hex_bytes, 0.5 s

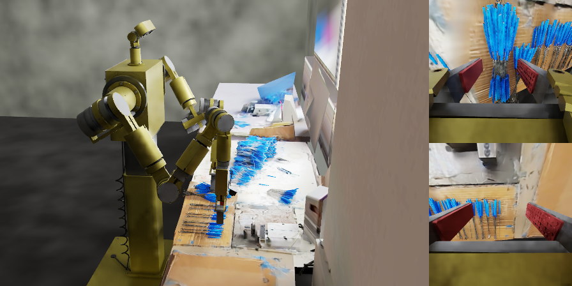R 24 763 1335, -2 100 0, -12 -1 -99, 83. L 1 815 1685, -8 92 -39, -19 -40 -90, 59. Camera 851, 0 34 94, 100 0 0

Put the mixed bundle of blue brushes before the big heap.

80080080080080080000080B80483C80080080046B
